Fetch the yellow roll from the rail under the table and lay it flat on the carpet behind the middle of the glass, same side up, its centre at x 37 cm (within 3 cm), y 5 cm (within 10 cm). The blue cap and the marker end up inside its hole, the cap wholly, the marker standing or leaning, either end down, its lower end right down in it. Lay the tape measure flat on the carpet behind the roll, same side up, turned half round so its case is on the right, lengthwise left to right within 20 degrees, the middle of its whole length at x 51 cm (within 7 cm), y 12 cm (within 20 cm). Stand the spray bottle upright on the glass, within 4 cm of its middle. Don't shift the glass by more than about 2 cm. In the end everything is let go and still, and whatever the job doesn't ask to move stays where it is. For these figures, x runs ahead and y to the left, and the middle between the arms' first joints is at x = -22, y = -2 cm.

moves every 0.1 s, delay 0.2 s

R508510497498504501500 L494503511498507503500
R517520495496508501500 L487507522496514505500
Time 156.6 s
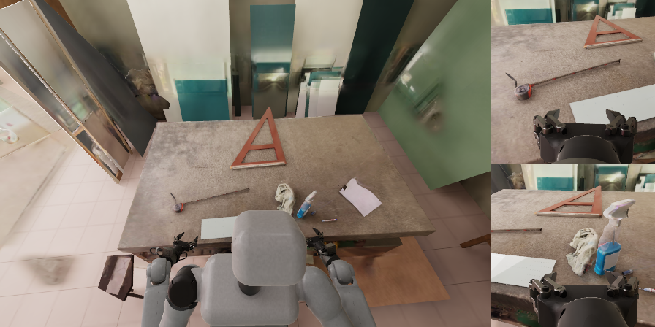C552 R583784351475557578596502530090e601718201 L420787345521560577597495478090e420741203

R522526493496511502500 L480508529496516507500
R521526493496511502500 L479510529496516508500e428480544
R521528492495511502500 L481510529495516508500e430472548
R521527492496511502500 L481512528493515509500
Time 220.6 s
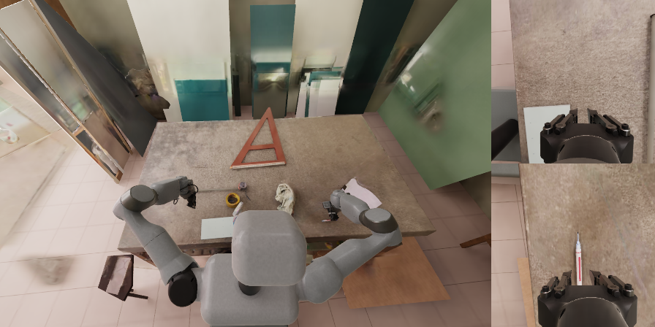C552 R643828383517598501491501600034e631687317 L414802394501600500497500600021e393666331

R500509500499501500494
R499504501500500500476
R499501501500500500479
R498500501500500501487
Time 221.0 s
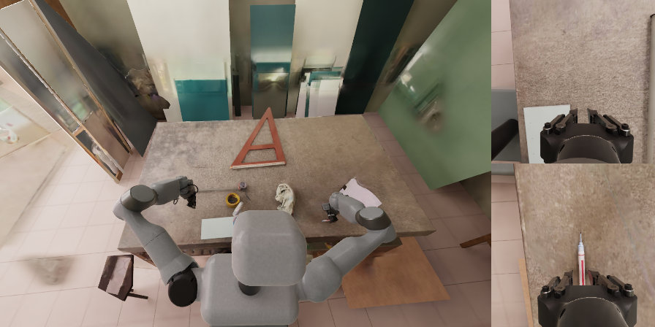C552 R644834383518598500492502600026e630690320 L414802394501600500497500600021e393666331

hold
hold
hold
hold
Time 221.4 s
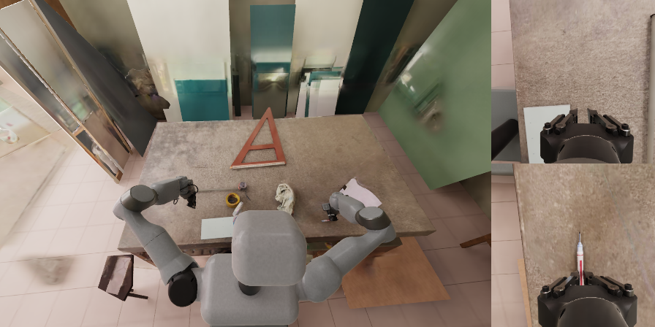C552 R644834383517599500492501600010e630691320 L414802394501600500497500600021e393666331

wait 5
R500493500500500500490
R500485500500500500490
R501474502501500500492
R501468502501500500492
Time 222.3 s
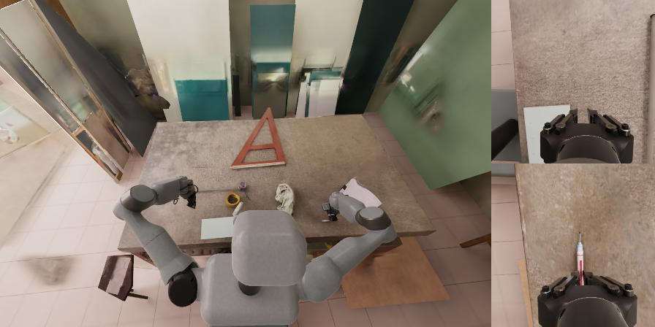C552 R644833383517599499492502600009e630690319 L414802394501600500497500600021e393666331

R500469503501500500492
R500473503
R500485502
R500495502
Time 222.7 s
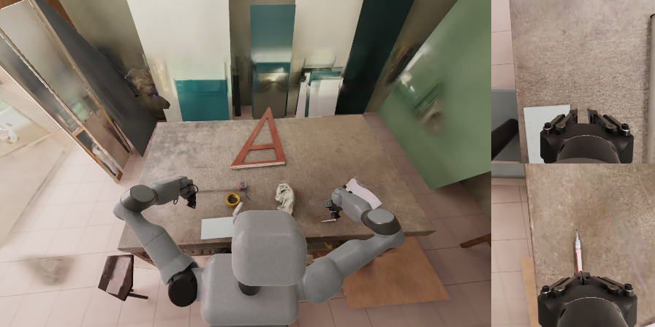C552 R644822383517599499492502600000e632685314 L414802394501600500497500600021e393666331

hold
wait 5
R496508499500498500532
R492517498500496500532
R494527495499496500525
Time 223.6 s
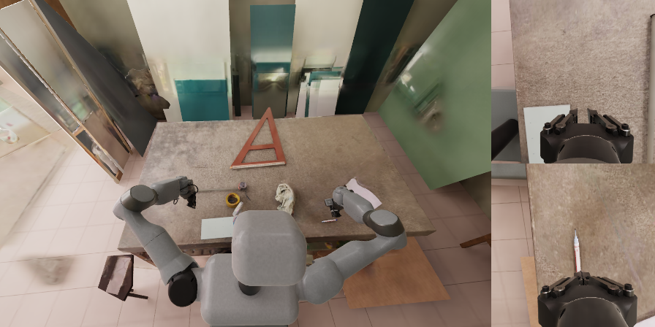C552 R644820384517599500492501600003e633684313 L414802394501600500497500600021e393666331

R498531496499497500507
R502527498
R503523498
R502515500
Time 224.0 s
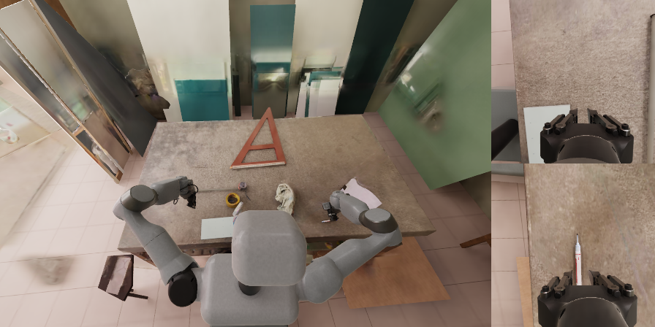C552 R642828383517599501487501599031e632687316 L414802394501600500497500600021e393666331

R501509499
R499504501500500500478
R499502501500500500478
R499501501500500500485
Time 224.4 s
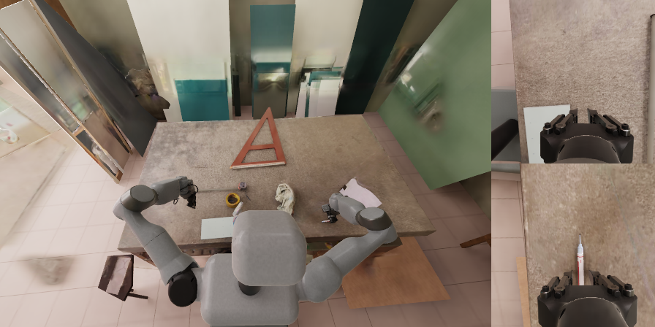C552 R643834382517599501487502599031e630690319 L414802394501600500497500600021e393666331

hold
hold
hold
hold
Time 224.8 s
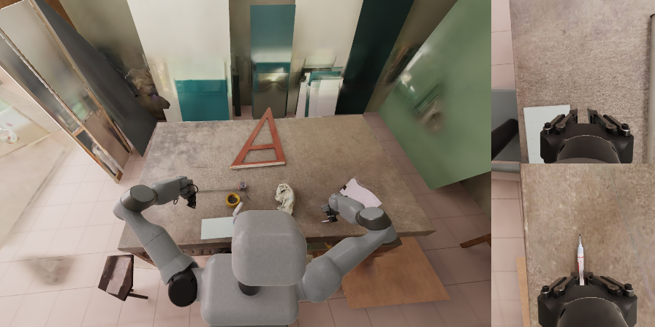C552 R643835382517599501487502599010e630690320 L414802394501600500497500600021e393666331

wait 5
R500500500500500500490
R500500500500500500490
R500500500500500500492
R500500500500500500492
R500500500500500500492
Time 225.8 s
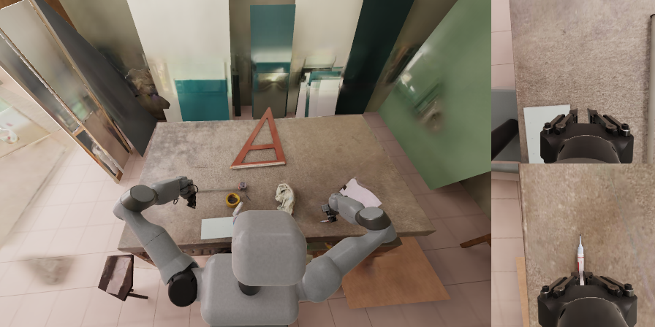C552 R643835383517599501487501599009e630690320 L414802394501600500497500600021e393666331

R500492500
R500484500
R501474501
R501468501
R500469502
R500473503
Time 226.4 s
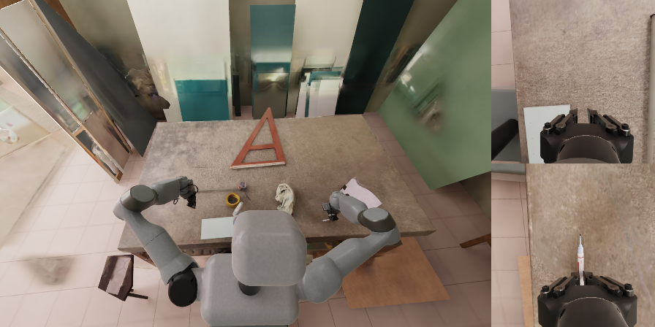C552 R643828382517598500487502599009e631687317 L414802394501600500497500600021e393666331

R501485502
R501494501
R501498499
R501499499
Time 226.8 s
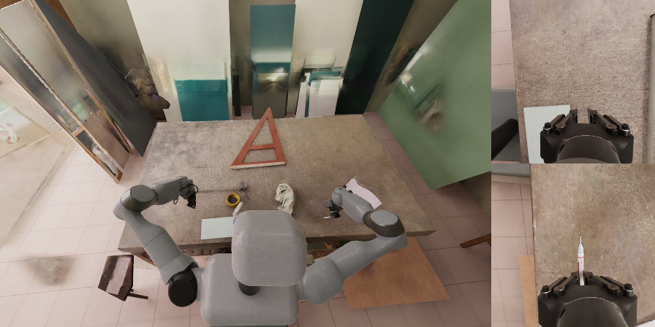C552 R643820383517599501487501599009e633684312 L414802394501600500497500600021e393666331

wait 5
R489498503500500501491
R478495506500501503491
R467493510500501504491
R465492512500502504491
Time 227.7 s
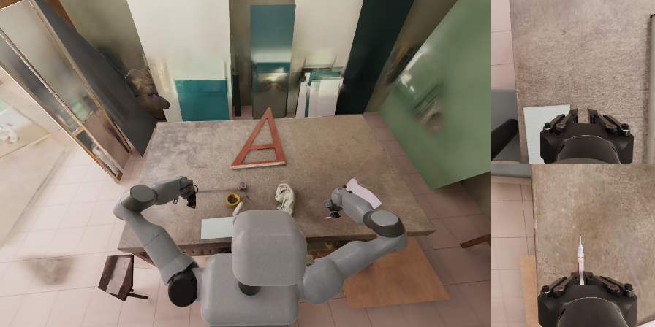C552 R641819383516599500488502599010e633684312 L414802394501600500497500600021e393666331

R463492511500501504491
R463492510500501504491
R463493509500501504491
R463492510500501504491
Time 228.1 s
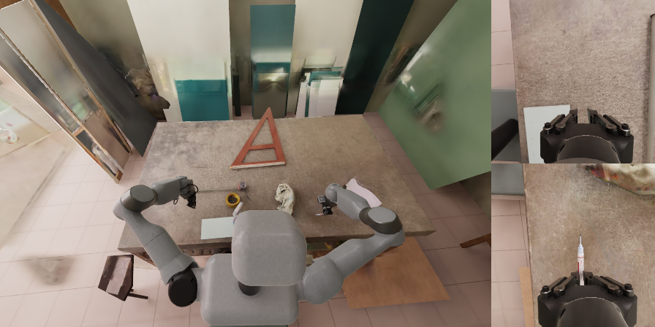C552 R628816387511599500491501600010e631682316 L414802394501600500497500600021e393666331

R463493509500501504491
R463493509500501504491
R463494508499502504491
R463494508499502504491
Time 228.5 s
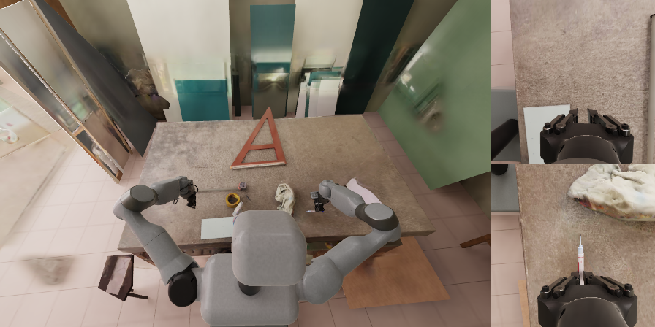C552 R614813391505600500494500600010e629681319 L414802394501600500497500600021e393666331

R463494508500501504491
R463495508500501504491
R463495508500501504491
R463496508500501504491
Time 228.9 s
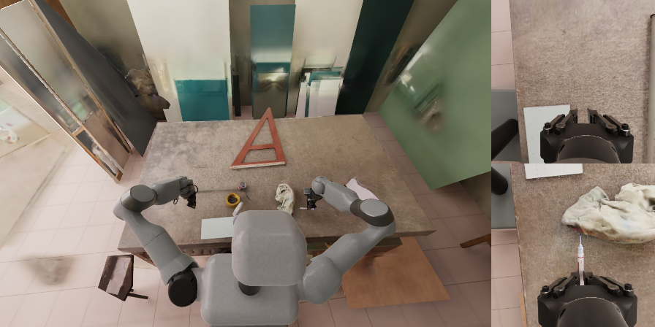C552 R600810394499600499498501600010e626680323 L414802394501600500497500600021e393666331

R462496508500501504491
R462497508500501504491
R462497508500501504491
R462498507500501504491
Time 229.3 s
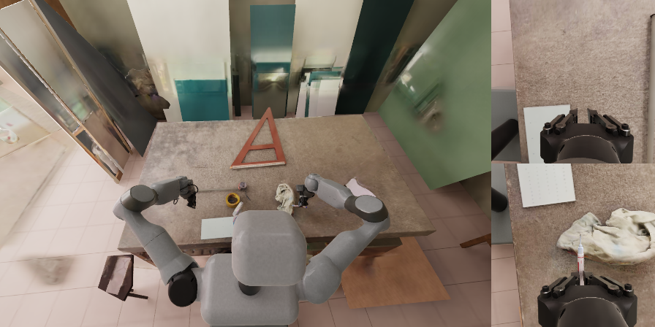C552 R585808397494600500501500600010e622680328 L414802394501600500497500600021e393666331

R462498508500501504491
R463498507500501505491
R463498508500501505491
R464499508500502504491
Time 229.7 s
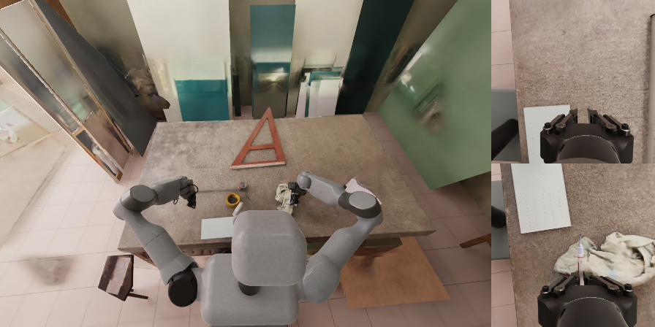C552 R571807400488599500503501600010e618681333 L414802394501600500497500600021e393666331

R463499508501502504491
R462499508501501505491
R462500507500501505491
R462500507500502504491e482500514
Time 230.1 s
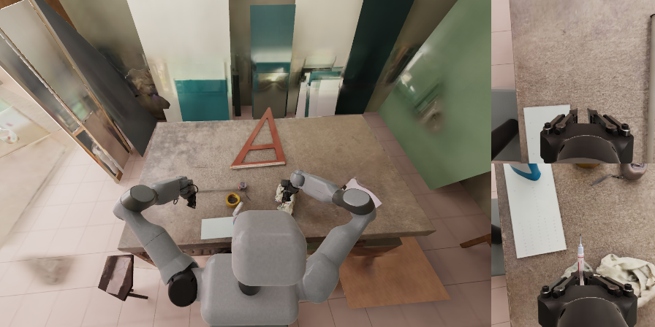C552 R556805404482598501506500600010e614683337 L414802394501600500497500600021e393666331

R462500507500502504491e482499514
R464499507500501504491
R464499508500502505491
R463500507500502505491
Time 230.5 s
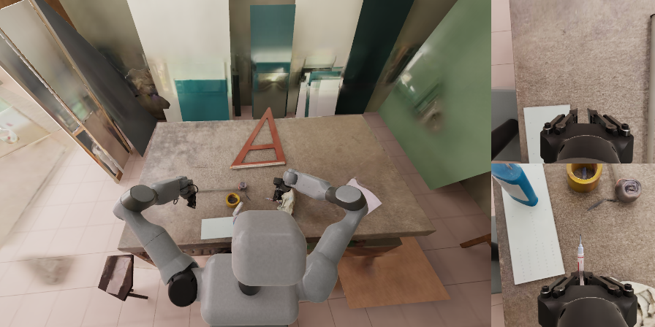C552 R542805407475597502509500600010e609684342 L414802394501600500497500600021e393666331

R462501506501502504491e481501512
R462500506501502504491e480499513
R463500506500501504491
R463499508501502504491
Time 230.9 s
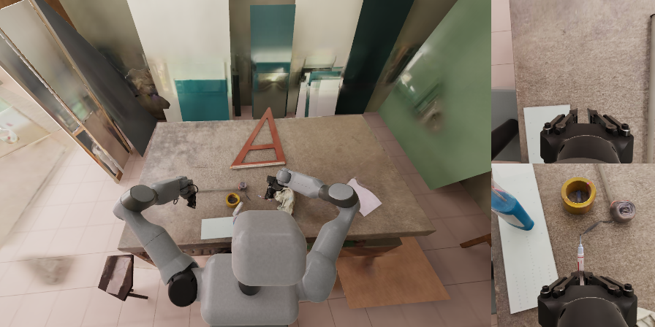C552 R527804410469595504513500599010e603685346 L414802394501600500497500600021e393666331

R462501506501502504491
R461501504500502505491
R461501505500502504491e476500511
R462502505500502504491e474498512
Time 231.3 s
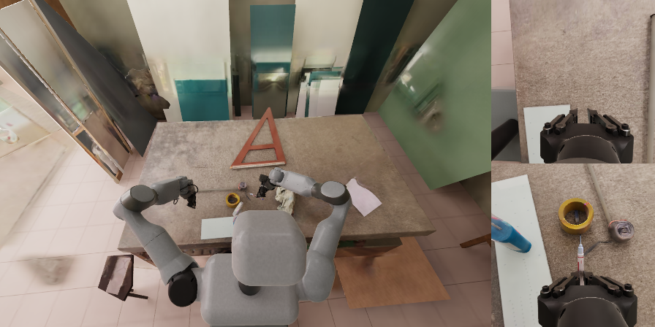C552 R515804413465593506515500599010e597687350 L414802394501600500497500600021e393666331

R462501506501502503491
R463500507501503503491
R461502503500502503491
R461503503500502504491e474503509
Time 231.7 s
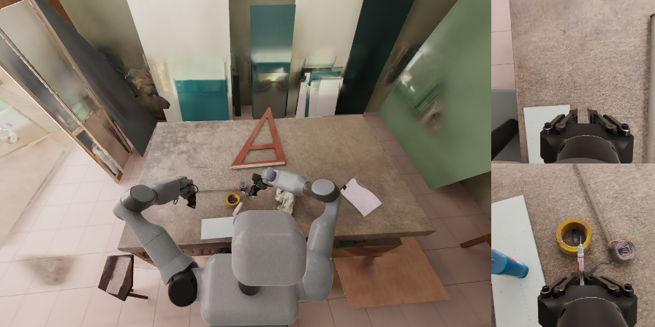C552 R499804416459591508520500598010e588688354 L414802394501600500497500600021e393666331

R460504503501503504491e473503508
R464505504501503502491
R462506503500503502491
R461508503501503503491
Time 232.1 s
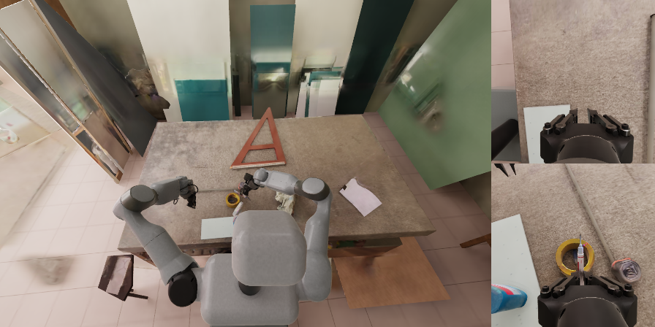C552 R484804418455589511525500597010e579690357 L414802394501600500497500600021e393666331

R464515501501504503491
R468521500500504503491
R480516498e482510502
R490517498e487508501
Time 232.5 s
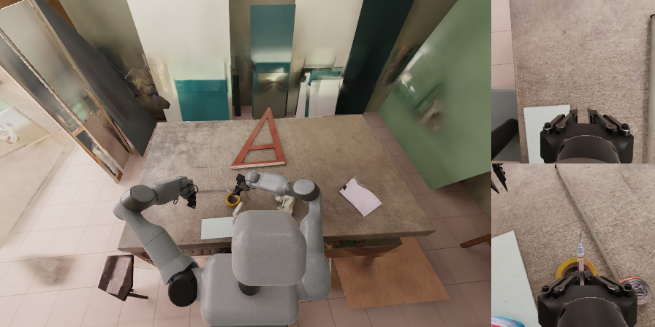C552 R471808421453587515530500595010e571696359 L414802394501600500497500600021e393666331

R498520502
R499523500
R499518497
R499513498
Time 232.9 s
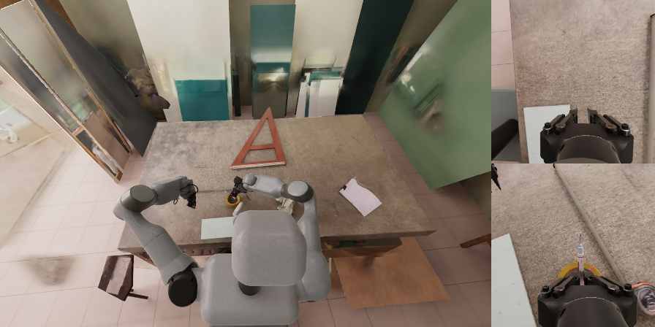C552 R468815421452586516531500595010e566700360 L414802394501600500497500600021e393666331

R498511500
R499512499
R498511498
R499509498
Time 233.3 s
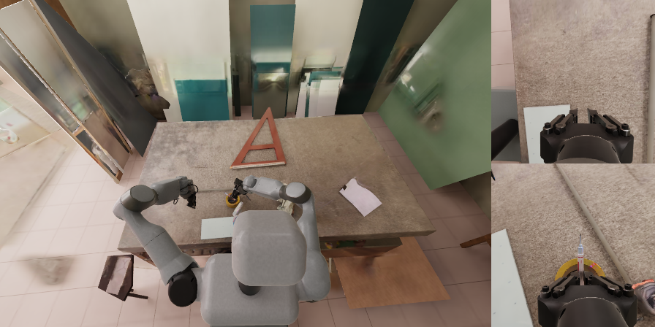C552 R468820421452586516531500595010e565703360 L414802394501600500497500600021e393666331

R498508499
R498508499
R498508499
R499506498
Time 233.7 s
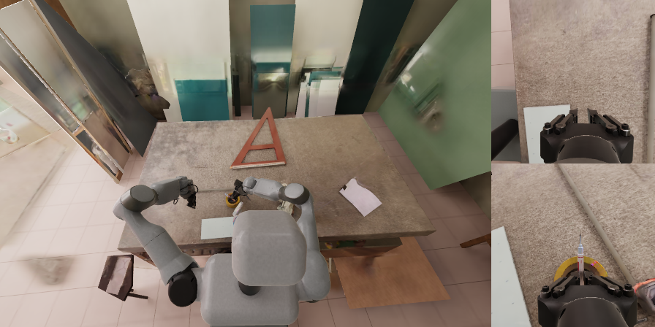C552 R468823421452586516531500595010e564705360 L414802394501600500497500600021e393666331

R499503499e502506499
R499502499
R498501499
hold
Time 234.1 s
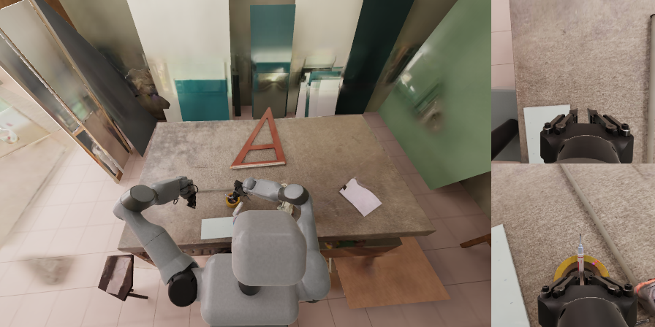C552 R467824420452587515531500595010e563707360 L414802394501600500497500600021e393666331

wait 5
R500500500500501500515
R500500500500501500515
R500500499500500500513
hold
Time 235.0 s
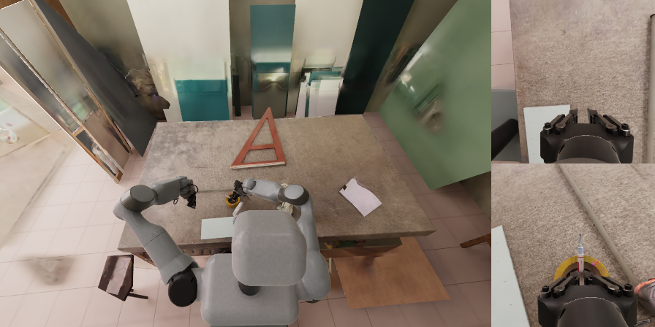C552 R467824421452586516532500595011e564708359 L414802394501600500497500600021e393666331

hold
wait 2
R504489499
R508478498
R513462500
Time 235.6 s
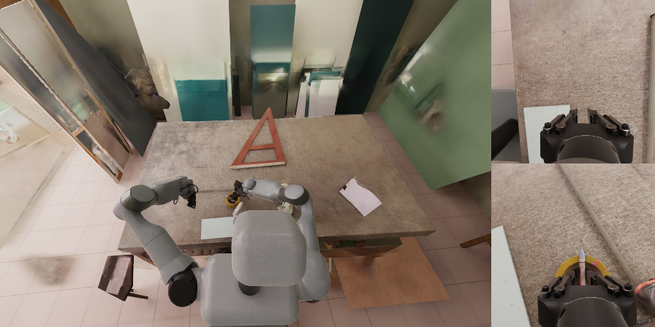C552 R467824420452587515532501595024e565707359 L414802394501600500497500600021e393666331

R516454500501500502500
R520451499
R525453498
R527456496
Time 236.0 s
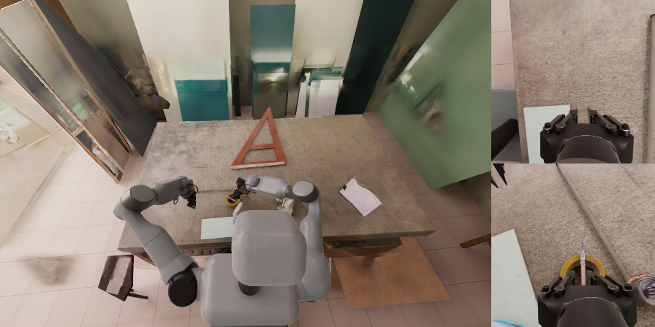C552 R472811417451586515531501595024e573698359 L414802394501600500497500600021e393666331

R527458495500500500500e524459489
R523466495e516461490
R521472498501501498500
R512485498
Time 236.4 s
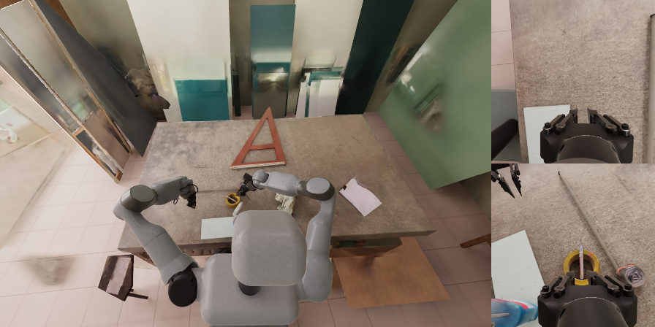C552 R482795414451586514531502595024e584686355 L414802394501600500497500600021e393666331

R504493500
hold
hold
hold
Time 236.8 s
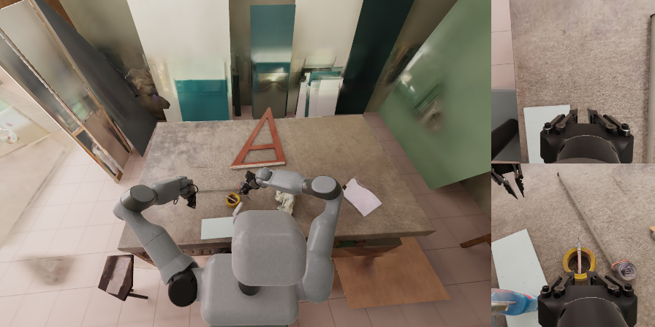C552 R486790414452587515532501595024e587679353 L414802394501600500497500600021e393666331

hold
hold
hold
hold
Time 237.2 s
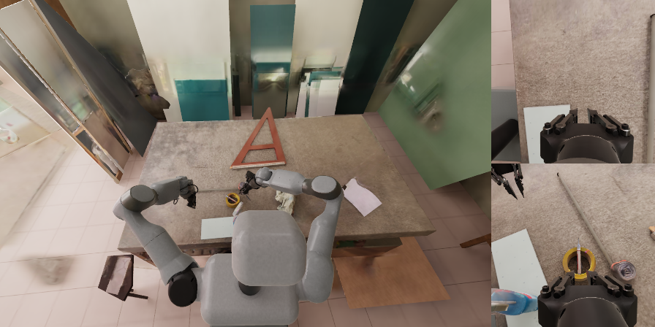C552 R486790414452587515532501595024e587679353 L414802394501600500497500600021e393666331

hold
hold
hold
hold
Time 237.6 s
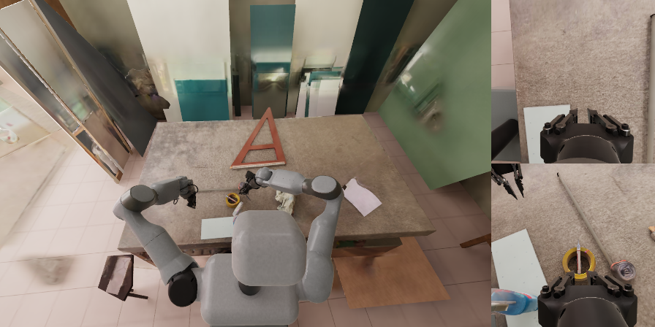C552 R486790414452587515532501595024e587679353 L414802394501600500497500600021e393666331

hold
hold
hold
hold
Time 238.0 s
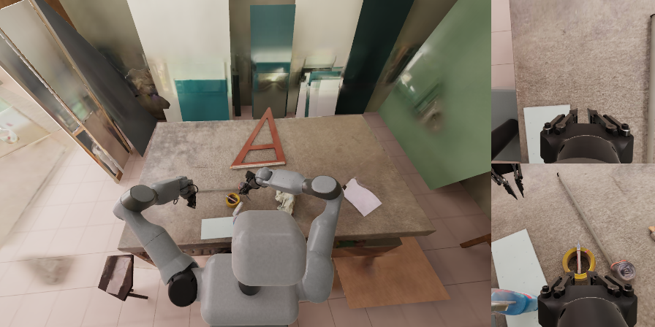C552 R486790414452587515532501595024e587679353 L414802394501600500497500600021e393666331

done
